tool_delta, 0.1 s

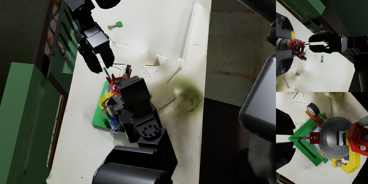R -116 914 371, 21 91 -36, -86 -1 -52, 15. L -35 721 210, -30 71 64, 91 0 42, 25. Camera 1105, 0 96 30, 100 0 0

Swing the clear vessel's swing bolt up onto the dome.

R500500500501500500495 L500500500500500500501
